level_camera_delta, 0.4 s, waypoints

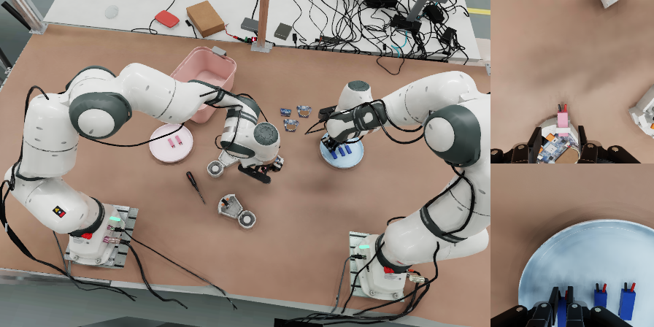R 390 1097 561, 2 99 -16, 95 3 30, 13. L 92 1050 458, 7 99 14, -89 0 46, 44. Camera 1122, 1 91 41, 100 -2 0

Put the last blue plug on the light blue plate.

R507502504502499498487 L498499498500500500501
